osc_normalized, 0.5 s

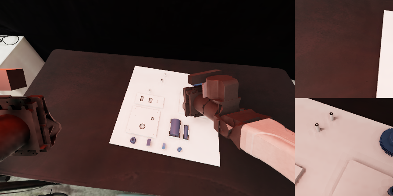R 491 -124 45, 73 20 -65, 26 -97 -1, 39. L 335 253 213, 74 3 -67, 3 -100 -1, 25. Camera 225 38 528, 53 0 -85, 1 -100 1

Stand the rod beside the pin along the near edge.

[0.000, 0.001, 0.000, 0.000, 0.000, 0.000, -0.06, 0.000, 0.000, 0.000, 0.000, 0.000, 0.000, 0.32]
